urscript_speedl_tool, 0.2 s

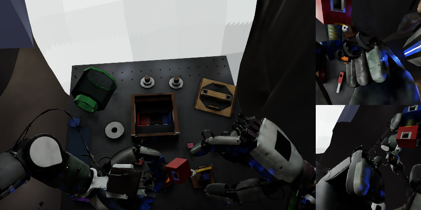R 83 465 143, -92 7 -37, 33 63 -70, 59, tips 39 113 69, 42 29 76, 23 74 2, 36 73 -13, 47 71 -29. L 2 553 173, 68 31 67, 33 68 -66, 32, tips 34 -100 77, 32 -40 80, 25 -73 17, 41 -70 5, 56 -67 -8. Camera 690, 0 86 50, 100 0 0

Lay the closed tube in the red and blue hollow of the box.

speedl(in_tool([-0.084, -0.093, 0.010, -0.14, -0.68, -0.21]), a=5) # right
rq_move(81) # right
set_thumb([0.000, 0.000, 0.000]) # right
set_index([0.000, 0.000, 0.000]) # right
set_middle([0.000, 0.000, 0.000]) # right
set_ring([0.000, 0.000, 0.000]) # right
set_little([0.000, 0.000, 0.000]) # right
speedl(in_tool([0.061, -0.102, -0.043, 0.13, 0.46, 0.11]), a=5) # left
rq_move(255) # left
set_thumb([0.000, 0.000, 0.000]) # left
set_index([0.000, 0.000, 0.000]) # left
set_middle([0.000, 0.000, 0.000]) # left
set_ring([0.000, 0.000, 0.000]) # left
set_little([0.000, 0.000, 0.000]) # left
